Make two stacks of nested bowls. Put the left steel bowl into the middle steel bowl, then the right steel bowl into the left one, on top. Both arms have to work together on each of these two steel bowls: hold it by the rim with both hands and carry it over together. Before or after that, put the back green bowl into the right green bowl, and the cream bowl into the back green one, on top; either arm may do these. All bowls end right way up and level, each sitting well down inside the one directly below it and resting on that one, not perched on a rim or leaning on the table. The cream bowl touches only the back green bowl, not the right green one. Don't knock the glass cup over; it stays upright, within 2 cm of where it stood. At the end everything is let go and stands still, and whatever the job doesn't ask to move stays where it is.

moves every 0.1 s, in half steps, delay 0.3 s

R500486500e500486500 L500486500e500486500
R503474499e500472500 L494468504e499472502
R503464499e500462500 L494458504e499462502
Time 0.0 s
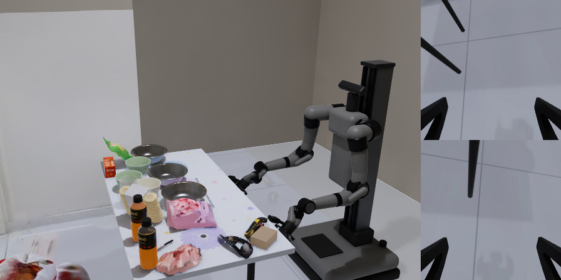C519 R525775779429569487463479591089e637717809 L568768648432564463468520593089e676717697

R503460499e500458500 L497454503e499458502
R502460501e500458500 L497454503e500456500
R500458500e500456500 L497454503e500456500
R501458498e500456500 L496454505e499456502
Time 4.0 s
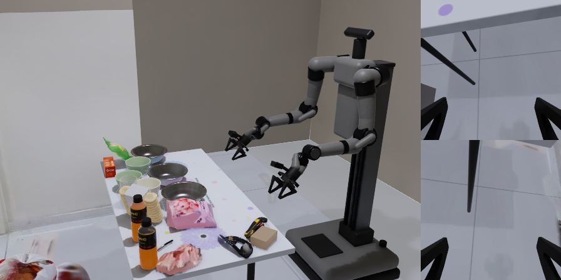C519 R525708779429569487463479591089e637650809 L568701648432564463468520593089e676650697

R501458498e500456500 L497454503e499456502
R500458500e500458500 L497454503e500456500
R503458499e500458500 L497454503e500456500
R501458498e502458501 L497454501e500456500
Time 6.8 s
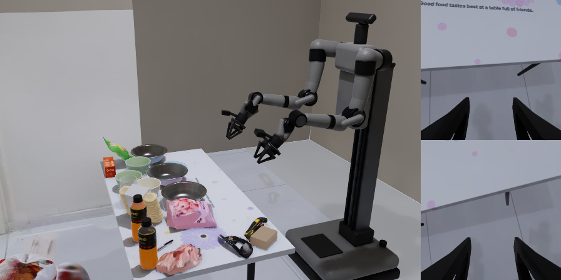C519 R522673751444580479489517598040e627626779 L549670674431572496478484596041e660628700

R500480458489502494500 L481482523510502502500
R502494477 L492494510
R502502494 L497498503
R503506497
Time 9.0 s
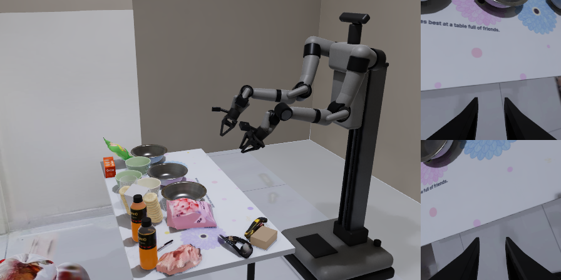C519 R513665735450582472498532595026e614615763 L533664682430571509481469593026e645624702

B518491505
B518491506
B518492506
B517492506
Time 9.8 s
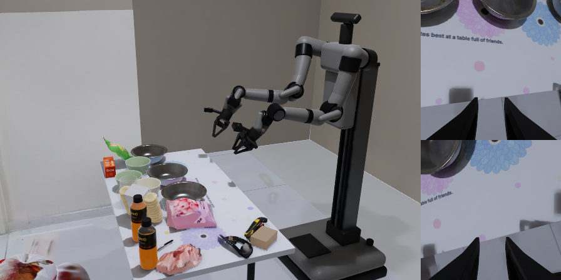C519 R503665732451582470496532595026e604615762 L525664679430571507479469593026e636624702

B517491506
B517491506
B518492506
B518492505
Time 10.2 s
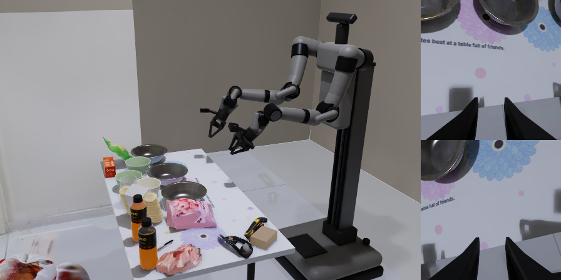C519 R499665730451582470495532595026e599615761 L521664678430571507478469592026e632624702

B518492506
B517492506
B517492506
B517491506
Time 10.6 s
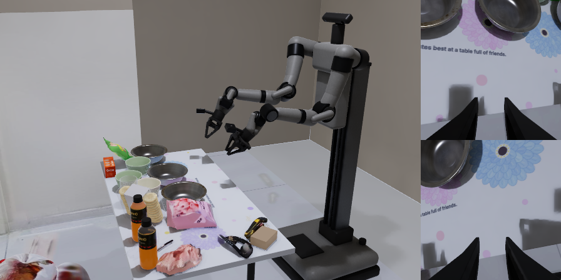C519 R494665728452582469493532595026e594615760 L517664676429571506476469592026e627624702

B517491505
B517491505
B517492505
B517492506
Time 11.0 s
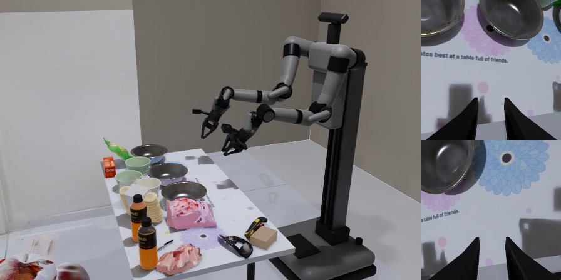C519 R489665726452582468492532594026e589615760 L514664674429571505475469592026e623624701

B517492506
B517492506
B517491506
B518491506
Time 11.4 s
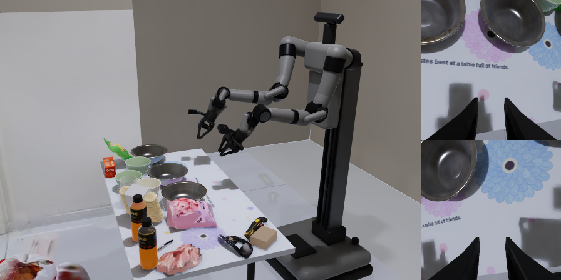C519 R485665724453582468491532594026e584615759 L510664673429571504474469592026e619624701

B518491506
B518492506
B517492506
B517492505
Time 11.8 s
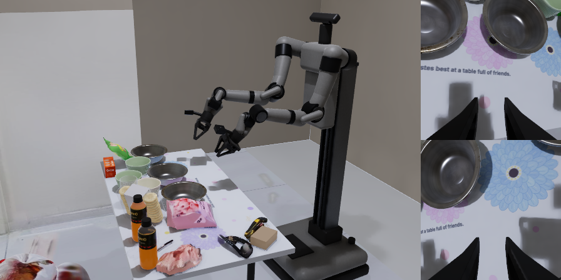C519 R480665722453582467490532594026e579615758 L506664671429571503473469591026e615624700

B517492505
B517491505
B517491506
B517491506
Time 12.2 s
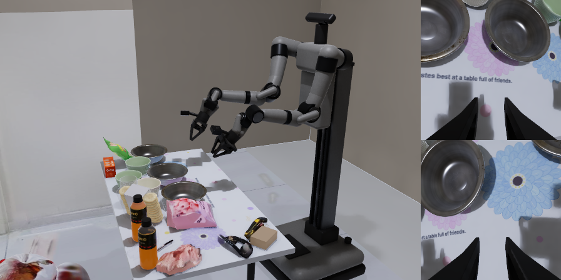C519 R476665720453582467489532594026e574615757 L502664669429571502472469591026e610624700

B517492506
B517492506
B517492506
B517492506
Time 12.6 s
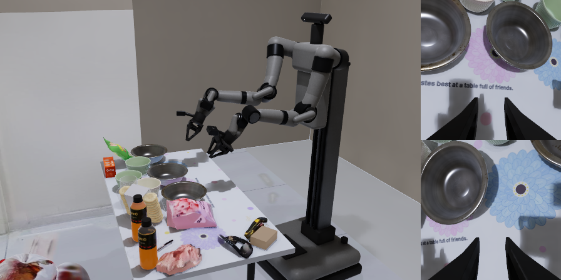C519 R471665718454582466488532594026e569615756 L498664667429571501471469591026e606624700

B517492506
B518491506
B518491505
B518491505
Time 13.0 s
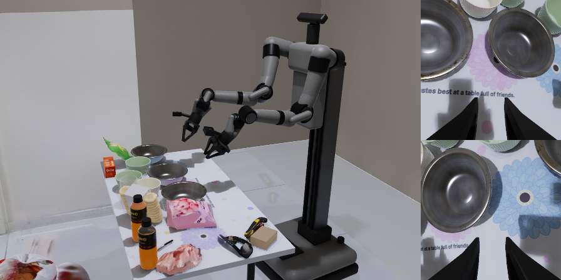C519 R467665715454582466486532594026e564615755 L494664665429571500470469590026e602624699

B517491506
B517492506
B517492506
B517492506
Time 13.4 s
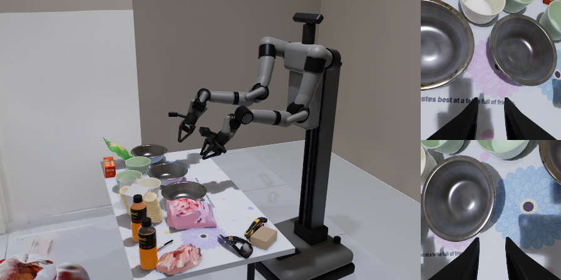C519 R462665713455582465485532594026e559615754 L490664663429571500469469590026e598624698

B517492506
B517491506
B517491505
B517491505
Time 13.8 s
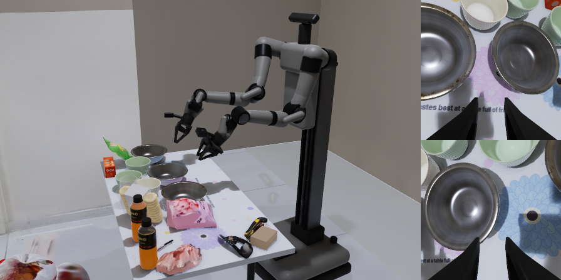C519 R459665711455582465484532593026e555615753 L487664661429571499468469589026e594624698

B517492506
B517492506
B517492506
B517492506
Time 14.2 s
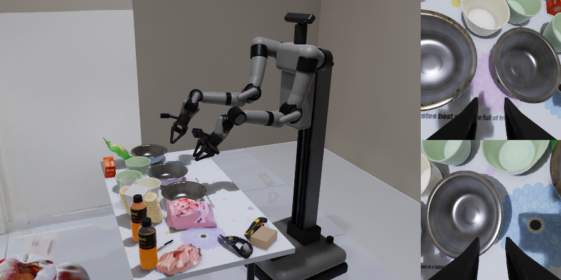C519 R454665708455582464483532593026e549615752 L483664659429571498466469589026e589624697

B517491506
B517491505
B517491505
B517492506
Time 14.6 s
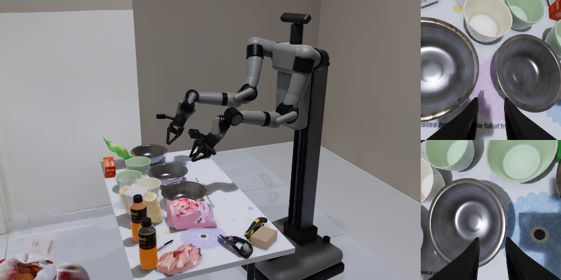C519 R449665706456582463482532593026e545615750 L479664657429571497465469589026e585624696

B517492506
B517492506
B518492506
B518491506
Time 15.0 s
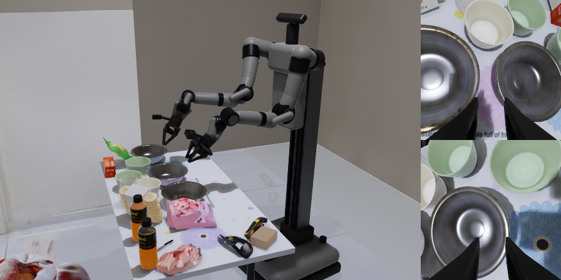C519 R445665703456582463481532593026e540615749 L475664655429571496464469588026e581624695

B518491505
B517491505
B517491506
B517492506
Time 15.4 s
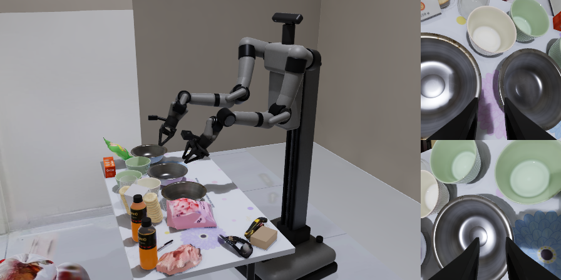C519 R441665701457582462479532593026e535615747 L472664653429571495463469588026e577624694

B517492506
B517492506
B517491506
B517491505
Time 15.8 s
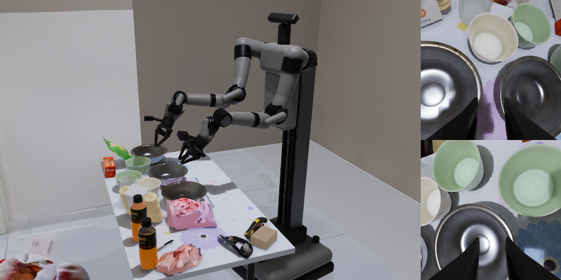C519 R437665698457582462478532592026e531615746 L468664651429571494462469587026e573624694

B517491505
B517492506
B517492506
B517492506
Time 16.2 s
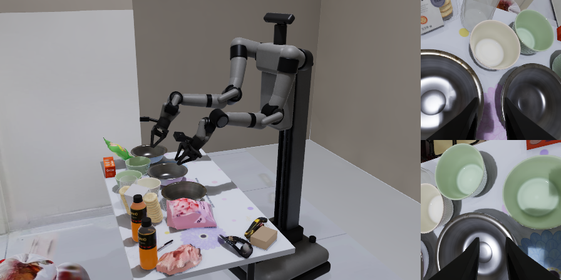C519 R432665695458582461477532592026e525615745 L464664648430571493461469587026e568624692

B517491506
B517491505
B517491505
B513494504
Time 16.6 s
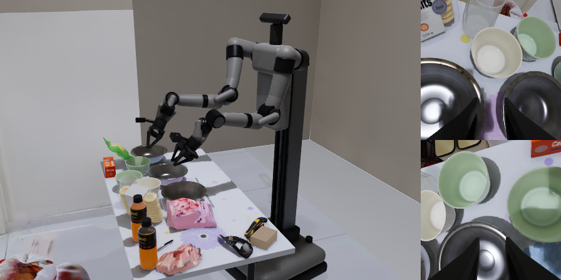C519 R428665693458582461476532592026e520615743 L461664646430571493460469586026e564624691

B508496502
hold
hold
hold
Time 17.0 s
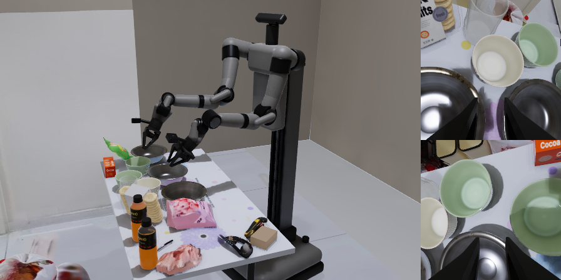C519 R424665690459582460475532591026e516615742 L457664644430571492459469586026e560624690

hold
B506499500
B511499500
B515499500
B518499500
B519500500
B519500499
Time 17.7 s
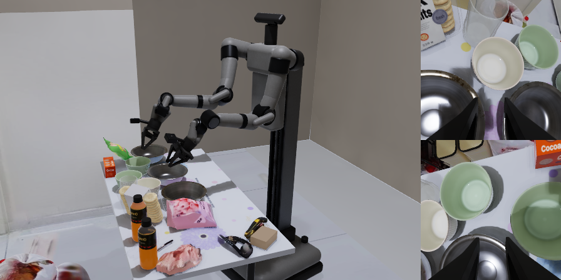C519 R423665690459582460475532591026e514615741 L456664643430571492459469586026e558624690

B519500499
B519500499
B519500500
B519500500
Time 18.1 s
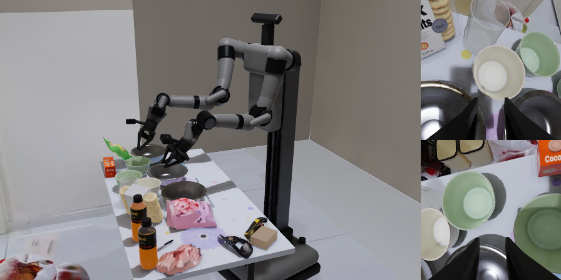C519 R418665687459582460475532591026e510615738 L451664641430571492459469586026e554624687

B519500500
B519500499
B519500499
B519500499
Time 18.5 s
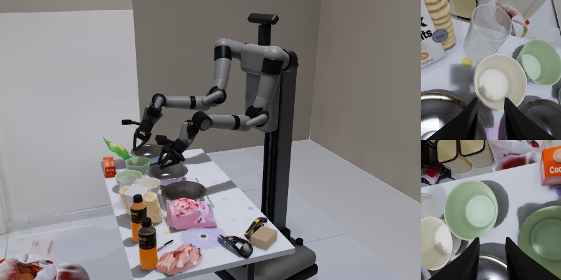C519 R414665684459582460475532591026e506615736 L447664638430571492459469586026e550624684

B519500500
B519501500
B519501499
B519501499
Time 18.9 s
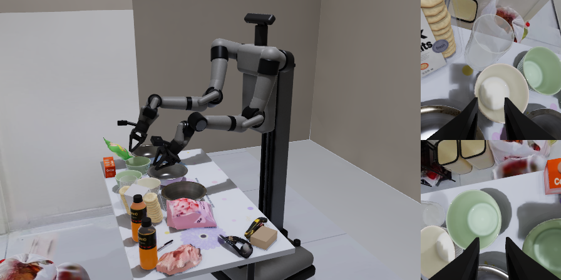C519 R410665682459582460475532591026e502615733 L443664635430571492459469586026e546624682

B519500500
B518500499
B514500499
B509500500
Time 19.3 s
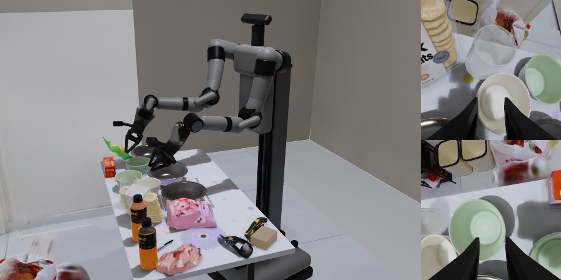C519 R406665679459582460475532591026e498615730 L439664632430571492459469586026e542624679

hold
hold
hold
hold
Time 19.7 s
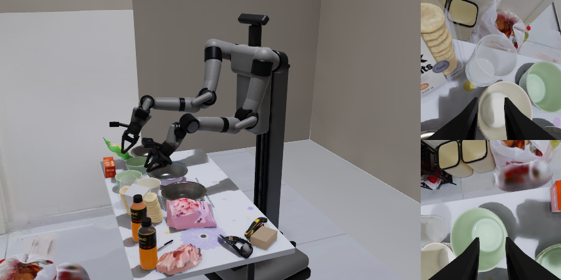C519 R403665677459582460475532592026e495615728 L436664630430571492459469586026e539624677

R498518499499494502500
R495536497499488504500
R492552501499482509500
R488558504498478510500
R488560504499480509500
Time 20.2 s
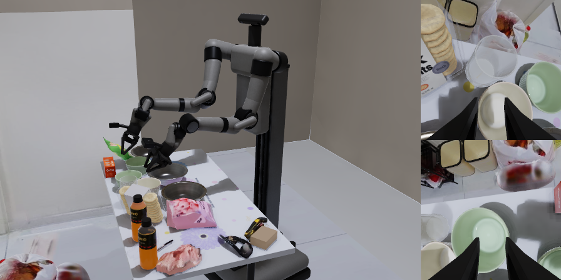C519 R403667676460582458472532590026e494615729 L435664630430571492459469586026e538624677

R493564507500482507500
R494544498500488507500
R490528493500492507500
R494522488
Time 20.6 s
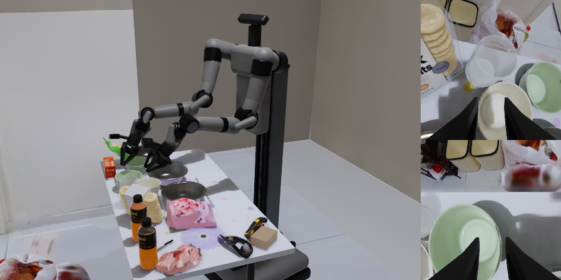C519 R402681675462579451458533585026e490618736 L435664630430571492459469586026e538624677

R497520490
R496510499
R494496498
R491490499499500502474
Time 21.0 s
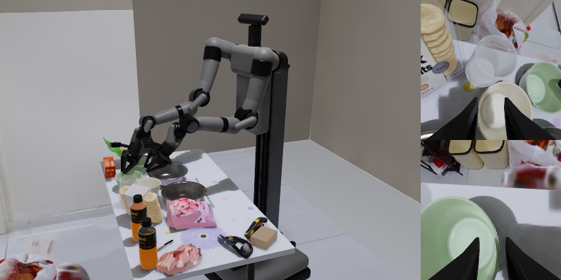C519 R402689674463578449453532582026e487617738 L435664630430571492459469586026e538624677

R493492500499500502474
R494494501499500502488
R496496502
R496496502
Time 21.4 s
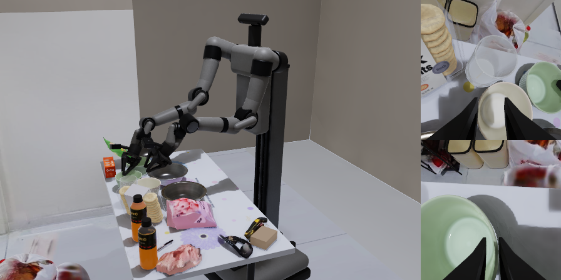C519 R402690673463578449453532582008e486615737 L435664630430571492459469586026e538624677

R496496502
R496496502
R496496502
R496496502
R498498503
hold
R498496499
R500496497
hold
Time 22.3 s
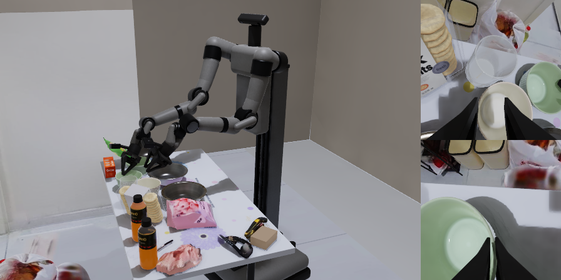C519 R402689674463577449453532582004e486615737 L435664630430571492459469586026e538624677

hold
R505478506
R509458511
R509440519500504500496
R516440523
R514438532498506499496
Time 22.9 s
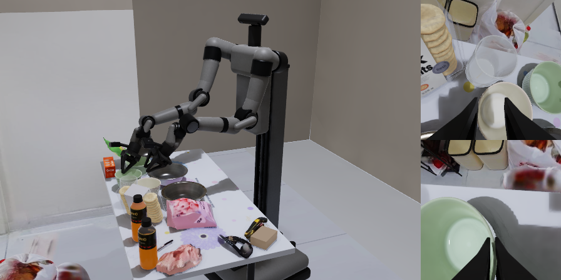C519 R401688674462577449453531582004e487617738 L435664630430571492459469586026e538624677

R515438538497506500496
R512454560500510500496 L502514501
R514470574498514499496 L502528504
R513490590500516497496 L504546505
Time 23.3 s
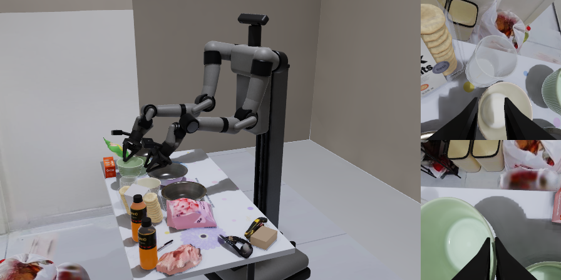C519 R403676680461578451455531584004e493624741 L435664630430571492459469586026e538624677

R512500598501518498496 L506562509501502498500
R510502597500518500496 L508560510
R510500590498516499496 L507546507
R508500572498512499496 L503520502
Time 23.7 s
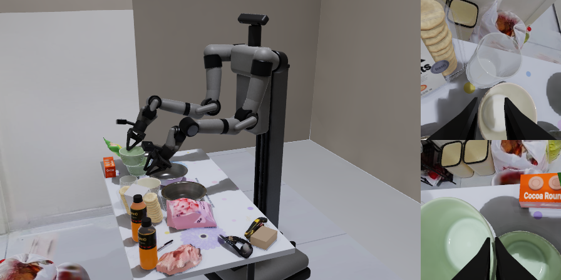C519 R405668697455577455464531588004e501631745 L435669630429570492459469586026e539624677

R507498553498510499496 L502508504
R506494519 L500504503
R502490497 L502504501
R501492491 L502504501
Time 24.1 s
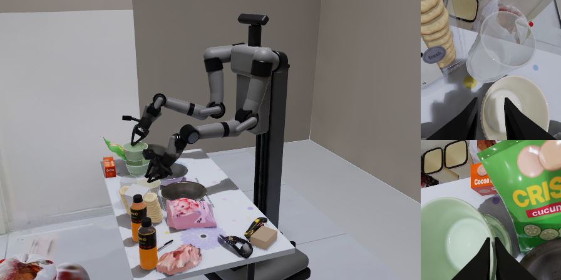C519 R406670716450578462475530592004e506635750 L436676631430571493459468586026e539624677

R501492491
R501492491
R501492491
R502492494
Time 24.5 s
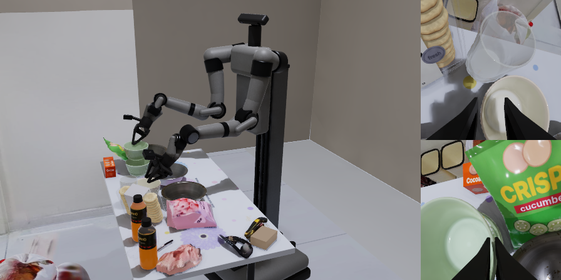C519 R406670718450578463477530593004e507636751 L436676631430571493459468586026e539624677

R501492496
R500494497
hold
hold
